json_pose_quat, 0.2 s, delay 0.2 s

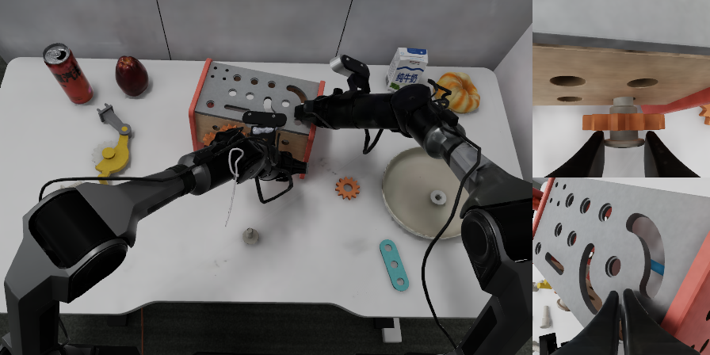R 446 -77 168, 35 72 -60, 29 -69 -66, 0. L 367 -40 91, 35 -32 -88, -20 -94 27, 24. Camera -2 -5 851, 41 -1 -91, 3 -100 3
{"right": {"position": [0.446, -0.077, 0.168], "rotation": [0.387, -0.892, -0.067, -0.223], "gripper": 0.000}, "left": {"position": [0.367, -0.040, 0.091], "rotation": [0.153, 0.966, -0.071, 0.194], "gripper": 0.024}}

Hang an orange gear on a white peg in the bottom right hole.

{"right": {"position": [0.447, -0.081, 0.162], "rotation": [0.378, -0.897, -0.063, -0.220]}, "left": {"position": [0.371, -0.041, 0.090], "rotation": [0.153, 0.966, -0.068, 0.196], "gripper": 0.000}}
